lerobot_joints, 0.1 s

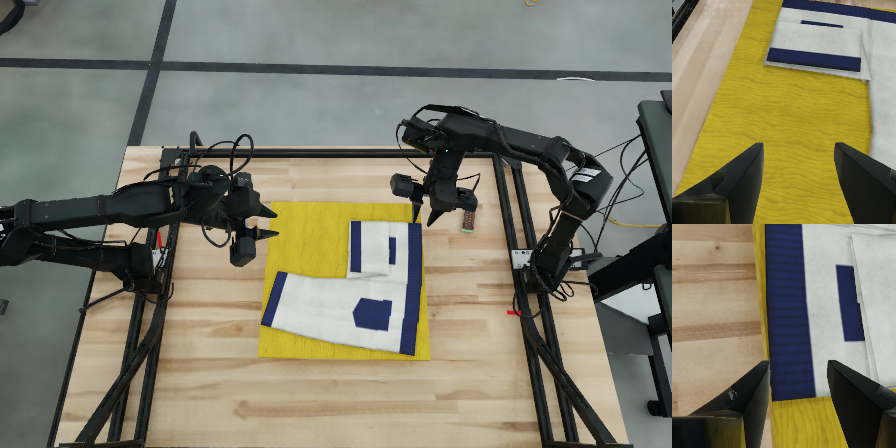R joints -39 102 80 -78 -35 -128, 104 -176 156, -53 24 -81, 12 97 21, 31. L joints 16 60 45 -25 6 4, 66 150 218, 10 -77 -63, -99 -13 1, 37. Camera -306 15 1041, 41 0 -91, 0 -100 0
{"right_j1.pos": -38.8, "right_j2.pos": 102.0, "right_j3.pos": 80.1, "right_j4.pos": -77.7, "right_j5.pos": -34.7, "right_j6.pos": -128.3, "right_grip.pos": 39, "left_j1.pos": 15.6, "left_j2.pos": 59.8, "left_j3.pos": 45.0, "left_j4.pos": -24.9, "left_j5.pos": 6.0, "left_j6.pos": 4.2, "left_grip.pos": 47}

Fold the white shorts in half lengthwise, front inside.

{"right_j1.pos": -39.3, "right_j2.pos": 101.2, "right_j3.pos": 79.5, "right_j4.pos": -77.2, "right_j5.pos": -36.0, "right_j6.pos": -126.7, "right_grip.pos": 39, "left_j1.pos": 15.7, "left_j2.pos": 63.5, "left_j3.pos": 46.3, "left_j4.pos": -22.3, "left_j5.pos": 6.7, "left_j6.pos": 4.6, "left_grip.pos": 46}
